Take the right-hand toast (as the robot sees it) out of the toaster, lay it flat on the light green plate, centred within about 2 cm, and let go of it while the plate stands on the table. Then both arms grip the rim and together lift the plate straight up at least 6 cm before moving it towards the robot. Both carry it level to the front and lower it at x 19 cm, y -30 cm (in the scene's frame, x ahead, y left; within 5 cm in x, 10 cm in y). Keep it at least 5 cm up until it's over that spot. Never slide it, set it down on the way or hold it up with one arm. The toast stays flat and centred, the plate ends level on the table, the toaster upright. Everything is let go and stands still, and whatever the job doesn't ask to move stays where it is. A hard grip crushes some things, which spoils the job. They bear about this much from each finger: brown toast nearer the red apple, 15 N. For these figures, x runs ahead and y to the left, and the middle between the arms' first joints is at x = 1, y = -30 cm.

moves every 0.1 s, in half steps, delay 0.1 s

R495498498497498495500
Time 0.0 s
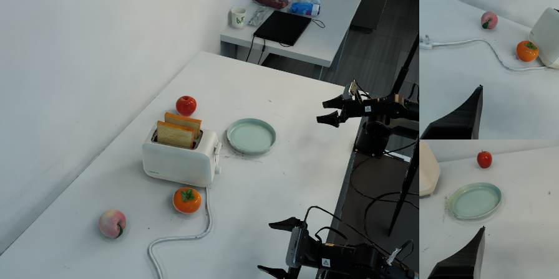C544 R600702493415541534542512590100 L537700361418540540532473591100

R491496495496496488500
R477480489492490479500
R463460483489484474500
R432448471489476470485
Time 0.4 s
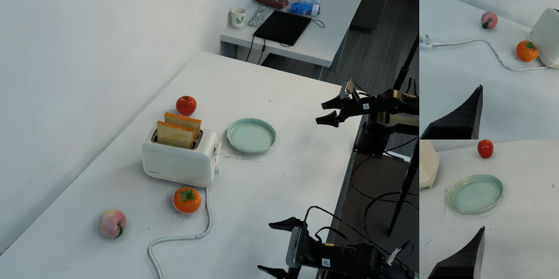C544 R598701491420553527539512591100 L537700361418540540532473591100

R408448463491470464485
R386446449494470470493
R372442443498472479500
R367440438501478488484
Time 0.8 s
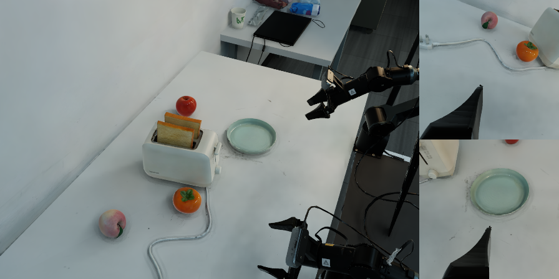C544 R580692483427568510524512596086 L537700361418540540532473591100

R364442437502482495484
R364444436502488499493
R364446436502492504500
R362450436501498506484
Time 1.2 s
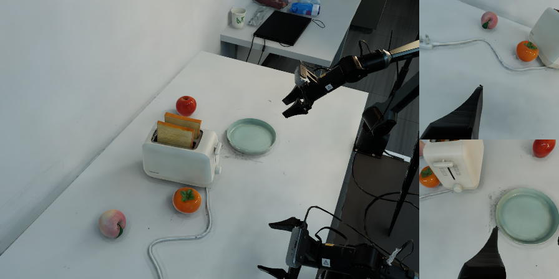C544 R557683472428570504515511598071 L537700361418540540532473591100

R362448436501500511484
R359454440500504513493
R356460444498506514500
R355472449496508515477
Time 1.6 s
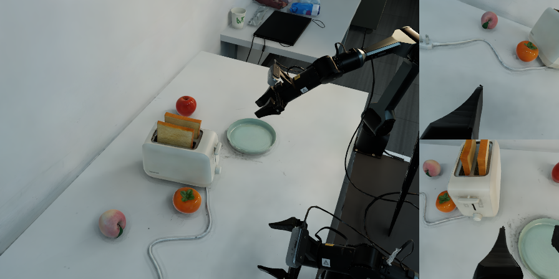C544 R533675461424564504516513598056 L537700361418540540532473591100

R353480454496510515477
R367494465498512514489
R382506473497512513500
R415510486498510510500
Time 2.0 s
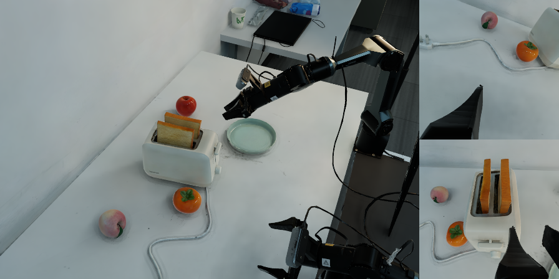C544 R510675454419558507520517597033 L537700361418540540532473591100

R439510494501508506500
R466502499502506504500
R482498500
R494496501
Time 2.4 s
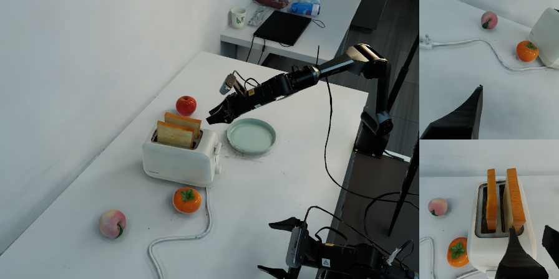C544 R502677453418557509523518596033 L537700361418540540532473591100

R496496502
R498496501
R498496501
R498496501
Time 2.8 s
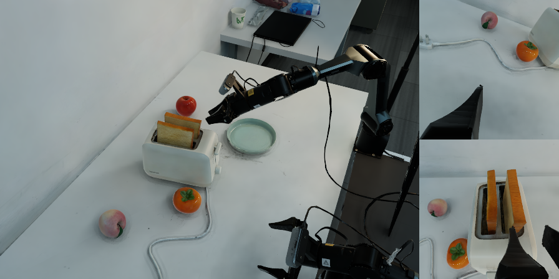C544 R502676453418557510524517596033 L537700361418540540532473591100

hold
hold
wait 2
R493506499
R486510498
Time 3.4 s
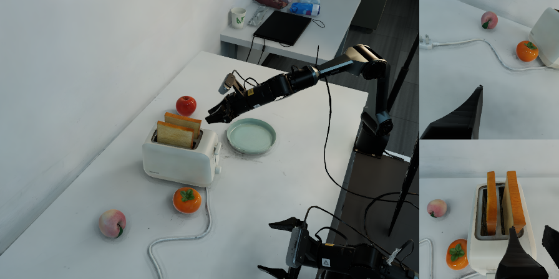C544 R502676453418556510524517596033 L537700361418540540532473591100

R472522498500498500500
R463528498
R459530498
R457528503
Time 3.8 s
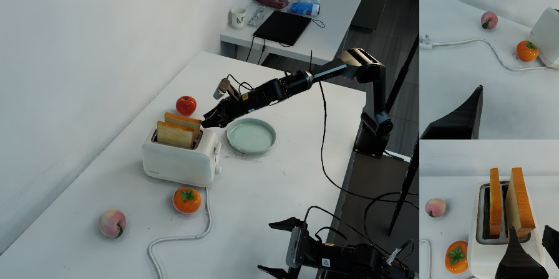C544 R497681452418557510523517596033 L537700361418540540532473591100

R459522507
R461518508
R470512506498498501495
R478508504498498501495
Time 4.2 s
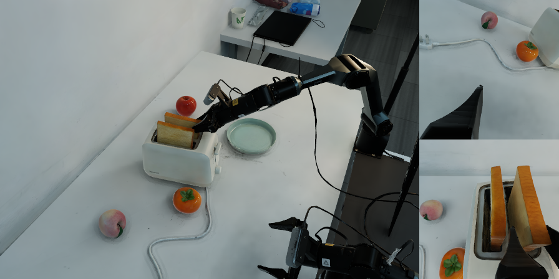C544 R491685452418557510523516596031 L537700361418540540532473591100

R488502504498498501495
R493500504499498503495
R496498502497498504495
R497496504496498502495
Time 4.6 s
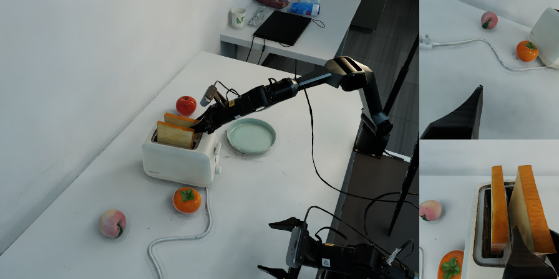C544 R490686452418557509522516596024 L537700361418540540532473591100

R498498505498500501495
R498500505498500501495
R499500503498500501495
R501500502498500501495
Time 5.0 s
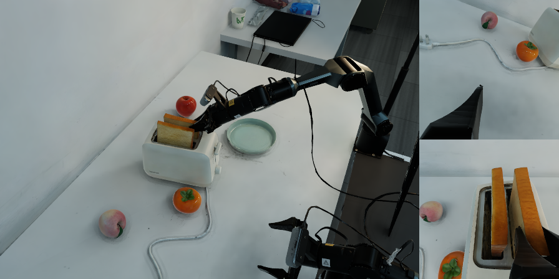C544 R489686453418556509522517596017 L537700361418540540532473591100

R501500502500500500495
hold
hold
R502500499500500500508
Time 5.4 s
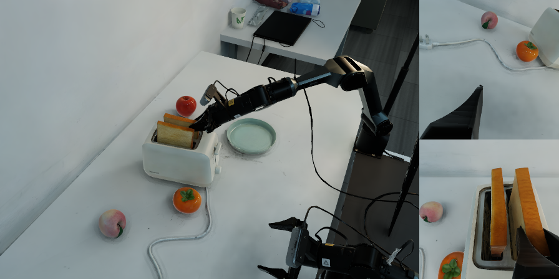C544 R489686453418556509522517596015 L537700361418540540532473591100

hold
hold
R500492500
R501488502
R502470504
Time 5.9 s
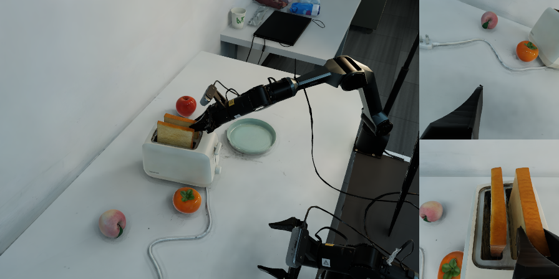C544 R489686453418557509522517596015 L537700361418540540532473591100

R501454506
R501428511
R502410513
R504404513
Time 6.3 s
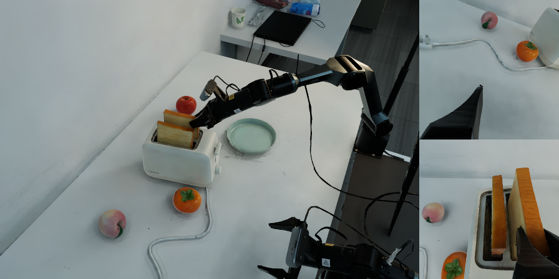C544 R489678453418557509522517596015 L537700361418540540532473591100

R506406513
R505426511
R504446509
R504468507
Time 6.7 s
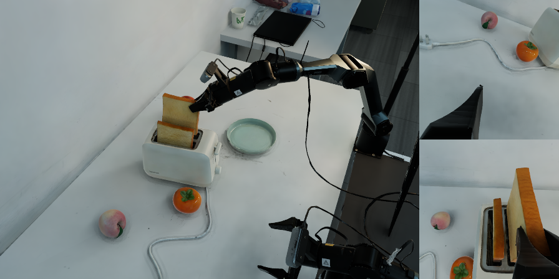C544 R490666455418557508522517596015 L537700361418540540532473591100

R502482504
R501490502
R501490502
R500490500
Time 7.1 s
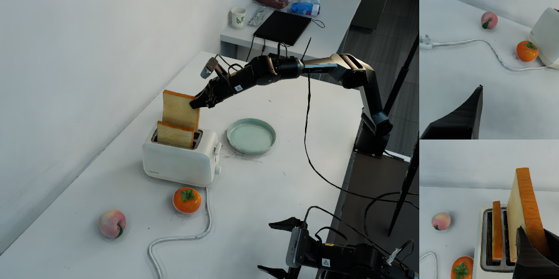C544 R490665455418557509522517596015 L537700361418540540532473591100

R500490500
R499490503
R500494500
hold
hold
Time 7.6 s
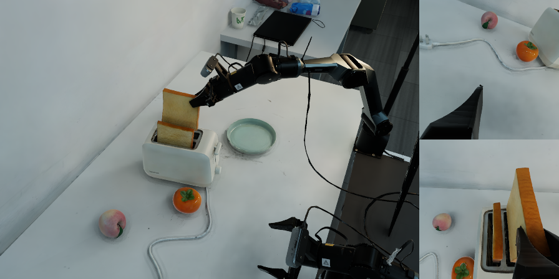C544 R490664455418557508522517596015 L537700361418540540532473591100

hold
R510498511496504502500
R520496522490506503500
R538496541478512504500
R551496559468516507500
R574506568453522510500
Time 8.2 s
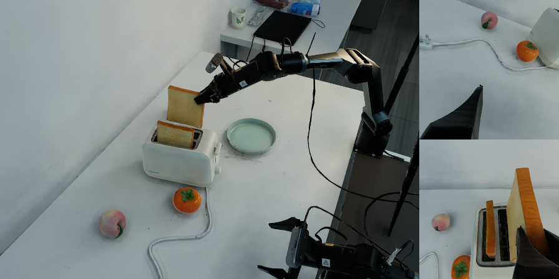C544 R496664462418557508527525593015 L537700361418540540532473591100

R589514572444526512500
R594526565437530513500
R593532557435530517500
R588540548435532517500
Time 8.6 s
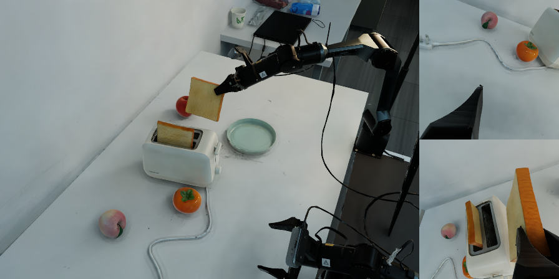C544 R512667474416554505540554574015 L537700361418540540532473591100

R584544543435532518500
R578546537435534518500
R578548535438534519500
R574552533438536519500
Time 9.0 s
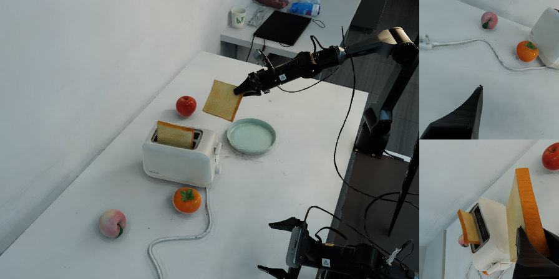C544 R527676481413549504546578542015 L537700361418540540532473591100

R572556534438536519500
R569562531438538519500
R568566529438538519500
R563574525442538518500
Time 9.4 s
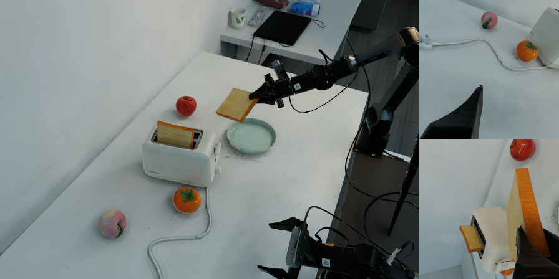C544 R540686486410543508543590503015 L537700361418540540532473591100

R559580525439540517500
R551578522446536513500
R544578521451534509500
R529562515464526504500
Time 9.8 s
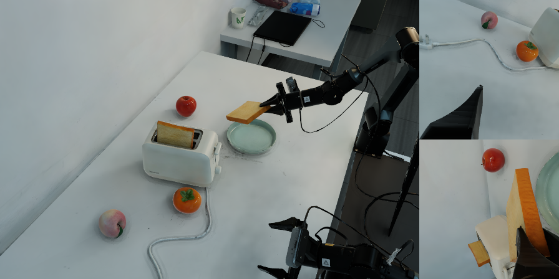C544 R549699490409540514534588467015 L537700361418540540532473591100

R518550509475518503500
R510530502486510503500
R506518499492504502500
R505512497
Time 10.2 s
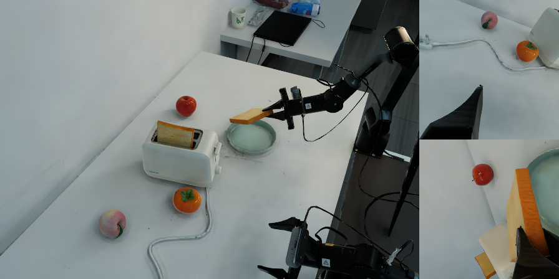C544 R550703492410539518528585455015 L537700361418540540532473591100

R505512496
R505514496
R505514496
R505510496
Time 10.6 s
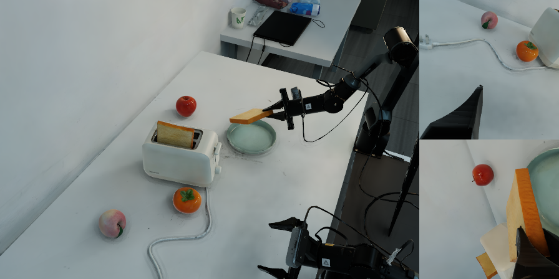C544 R551704492410540518528584454015 L537700361418540540532473591100

R503504496
hold
hold
hold
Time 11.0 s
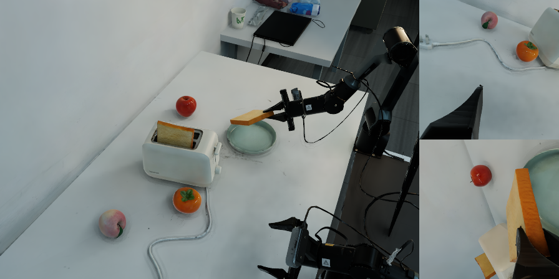C544 R551705492410540518528584454015 L537700361418540540532473591100

R500510500
R501520502502500499500
R503534501
R503542501504500498500
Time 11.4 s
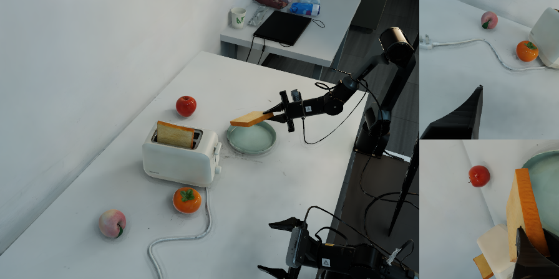C544 R551708492410541518529584455015 L537700361418540540532473591100

R503540501
R500534500
R500522500
R499514498
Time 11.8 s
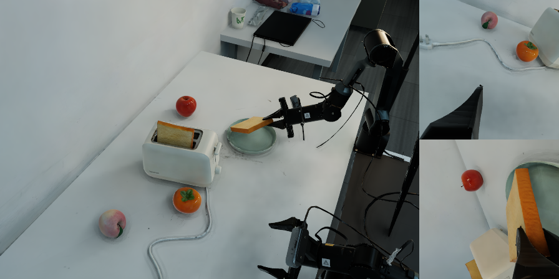C544 R552715492411541519530585456015 L537700361418540540532473591100

R499506498
hold
R500502500498500501533
R500500500498500501533
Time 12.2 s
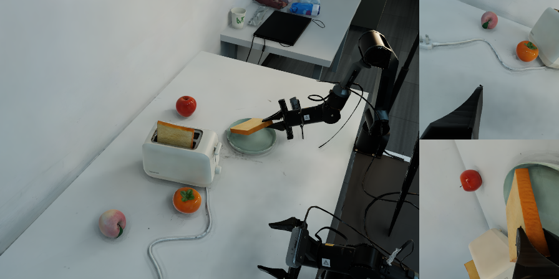C544 R552715492410540519529585456028 L537700361418540540532473591100

R500502500499500498520
R503502501
hold
hold
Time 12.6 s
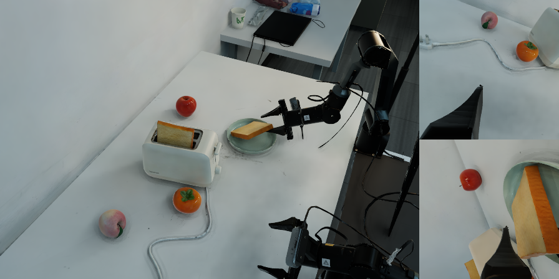C544 R552716491410541518529584455048 L537700361418540540532473591100

hold
R500502500503498496500
R499502498505496493500
R498508496514490478500
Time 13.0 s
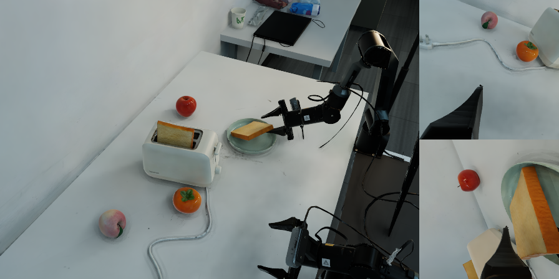C544 R552717491411543518532584456048 L537700361418540540532473591100

R495514494519486466500
R501514493520484463500
R509514491518484464500
R522506491511490477500
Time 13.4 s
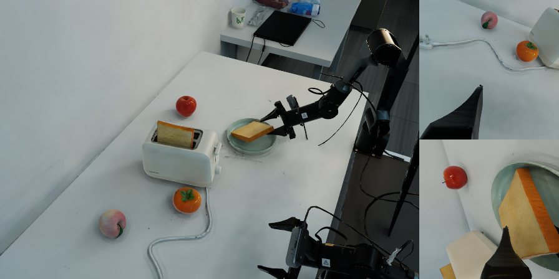C544 R553719490420558515551580468048 L537700361418540540532473591100

R532498489507494488500
R539484490
R546478489
R540478491
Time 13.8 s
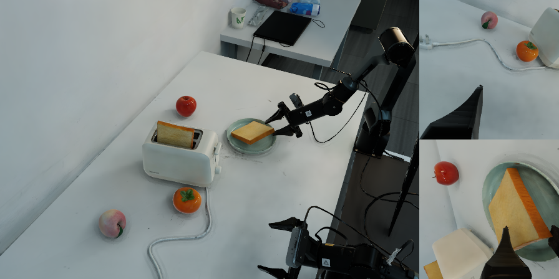C544 R559717488422561514556578473048 L537700361418540540532473591100

R532482493
R519490497
R509498500
hold
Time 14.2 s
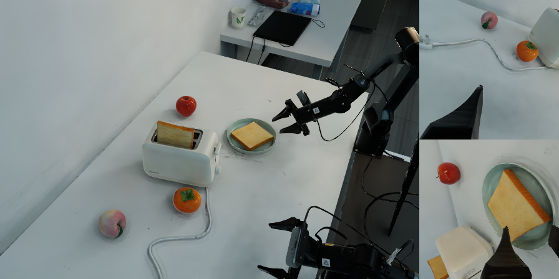C544 R563714487422561515556578472048 L537700361418540540532473591100

hold
hold
R500498500502498499500 L501498506496506497500
R501498502505496496500 L504496512490510494500
R501494506510494493500 L507490528481522489500
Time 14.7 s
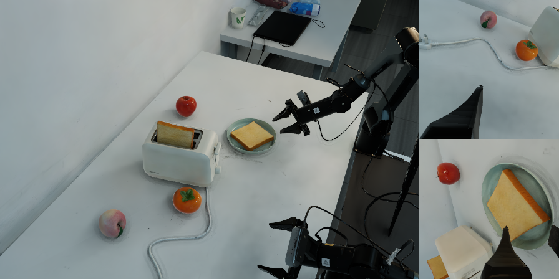C544 R563714487423562514557578473048 L538700362419542542533474591100

R497490513513492491500 L510484542473534486500
R494486523517490489500 L512484561462548485486
R494484528520488486500 L516486573457556485486
R494482532522482480500 L517490581454562492493
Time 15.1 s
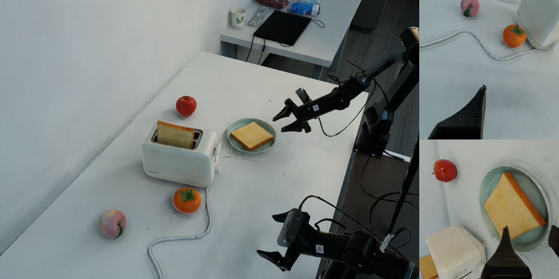C544 R563713489426566515564575484048 L539697371435557550552486584087

R494480534524476477500 L518492582453564494500
R498482537523474473500 L520496586453564501486
R499486538523470471500 L524498589453566503486
R499490538521468470489 L524502593454566507493
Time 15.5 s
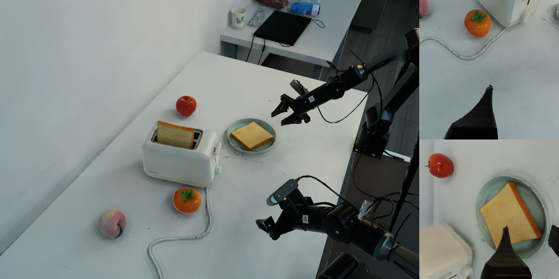C544 R563711495435574514575566503048 L543696386456571554580503560073

R499492538517466471489 L523504596454566511500
R499498534508464471495 L526506603456566515486
R499502534506462471500 L526506608460568518486
R498506532502460472486 L526510612461568521493
